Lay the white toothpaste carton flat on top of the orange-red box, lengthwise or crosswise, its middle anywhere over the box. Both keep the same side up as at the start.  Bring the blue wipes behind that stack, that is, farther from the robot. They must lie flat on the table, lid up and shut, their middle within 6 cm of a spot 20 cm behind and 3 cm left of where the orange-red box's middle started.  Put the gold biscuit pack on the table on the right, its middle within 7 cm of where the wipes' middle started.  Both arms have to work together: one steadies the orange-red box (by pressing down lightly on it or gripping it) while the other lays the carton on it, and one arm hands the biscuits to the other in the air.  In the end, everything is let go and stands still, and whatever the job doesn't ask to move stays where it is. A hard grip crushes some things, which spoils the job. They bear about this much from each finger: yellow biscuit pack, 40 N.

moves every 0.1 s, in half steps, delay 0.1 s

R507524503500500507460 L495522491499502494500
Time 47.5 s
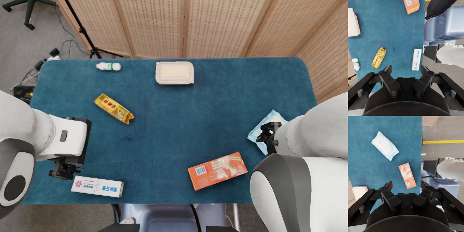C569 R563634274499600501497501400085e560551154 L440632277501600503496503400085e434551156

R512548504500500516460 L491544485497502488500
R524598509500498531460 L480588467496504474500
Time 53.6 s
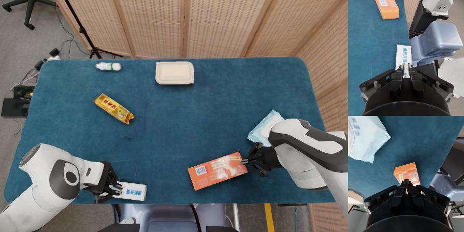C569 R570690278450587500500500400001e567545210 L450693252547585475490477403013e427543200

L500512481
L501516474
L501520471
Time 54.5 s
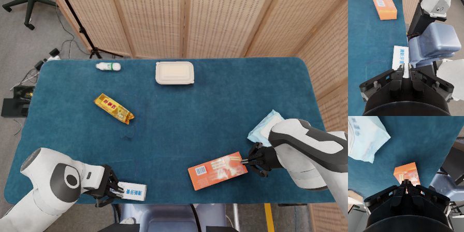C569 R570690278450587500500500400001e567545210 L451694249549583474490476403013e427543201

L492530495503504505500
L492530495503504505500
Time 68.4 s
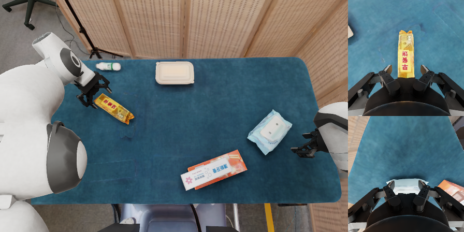C569 R624687296482597519427500432072e571550223 L422696349528594480443500418085e438579261

hold
hold
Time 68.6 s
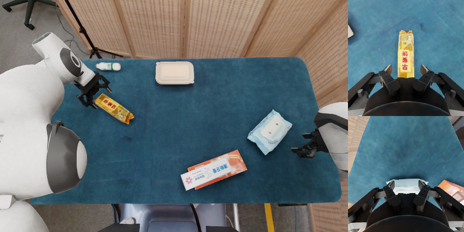C569 R624687296482597519427500432072e571550223 L422696349528594480444500417085e438579261

R500526500 L501514497
R500552500 L499530498
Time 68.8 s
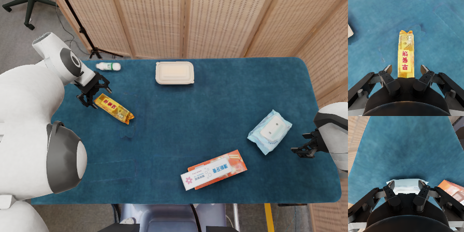C569 R624687296482597519427500432072e571550223 L422696349528594480444500417085e438579261

R496588505 L499548498
R496620512 L498564497
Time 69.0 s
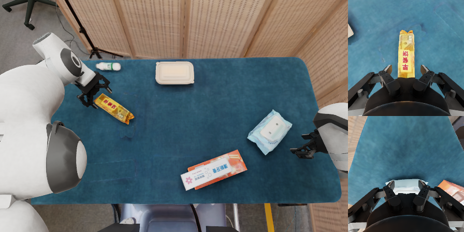C569 R623690295481596519426498433072e572551225 L422698349529594481444500417085e437580262

R487616529 L498568497
R481602546499498494500 L497564499
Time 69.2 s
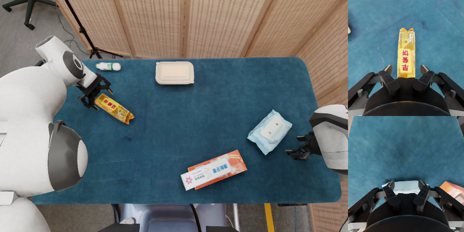C569 R621695295480596519426498433072e572553229 L422701349529594481445500417085e437581263

R479568562500496493500 L497550499
R480542568502496492500 L497536502
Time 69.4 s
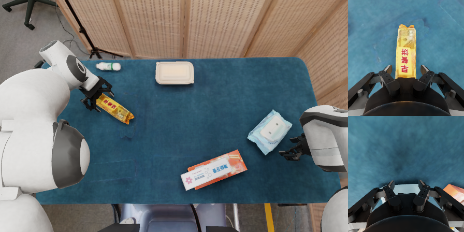C569 R619702296479596517426496432072e572557234 L422705348529594480445499416085e437583264

R485524572505480492500 L496520505
R487516576505468492500 L497512507
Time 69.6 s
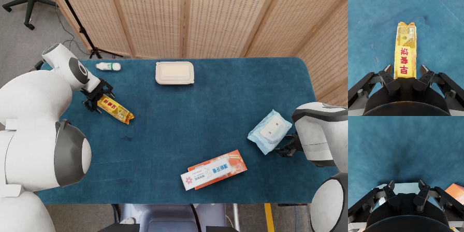C569 R616704300479596517428497430072e571559237 L422708348529594480446499416085e437584264

R472516589504448495500 L497508507502506499460
R455518600502432496500 L497508507502506499460
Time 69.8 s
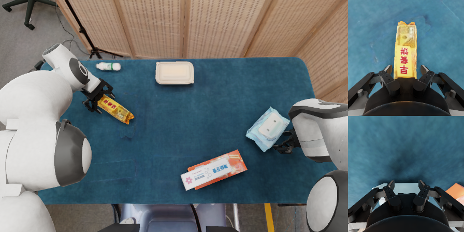C569 R615704304480597516433499425072e571560238 L422708348529594480446499416083e437584265

R434518603501422497500 L496508505502506499460
R422520603501418497500 L496508505502506499460
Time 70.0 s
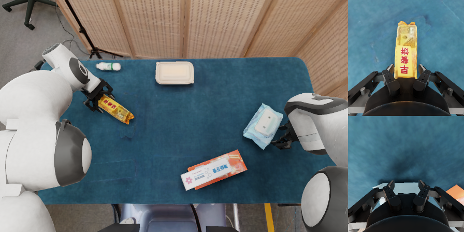C569 R611704311477597512451500413072e570561241 L422708348528594480445499416064e437584265

R406522592500420500500 L497484502500504500460
R397522581500422500500 L497458502500504500460
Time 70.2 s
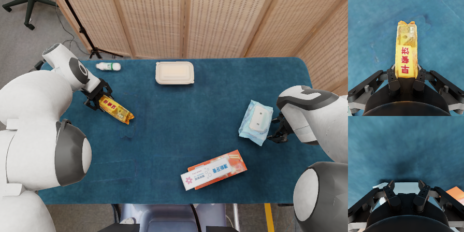C569 R606703316476597509464500407072e569563243 L422708348528594481445499417053e437584265

R388522566500428500500 L499416498500502500460
R382520553500434500500 L500374493497502499460
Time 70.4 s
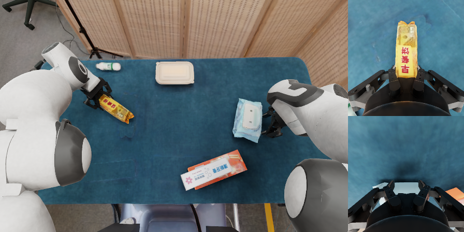C569 R599703321475597504482500402072e567564245 L422707350528594481445500417050e437584264

R375520536500446500500 L509340483496502500460
R372518524501454502500 L516320472
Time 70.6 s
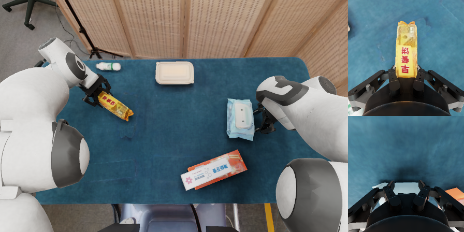C569 R590704324475597501497500400072e565565246 L423700351529594482444502417050e437581263

R370516509499468503500 L538326458495498503490
R369516500501480502500 L560340445493494504490
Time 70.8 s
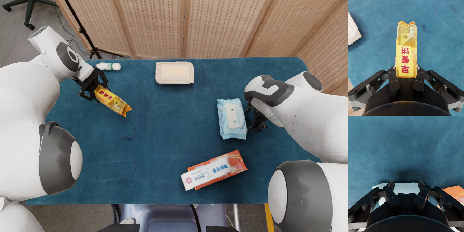C569 R581704326475597498507500400072e562565246 L424688352530594483443503418050e437576259

R377514490500488500500 L589374427492482502490
R383512484 L608400411490472503490
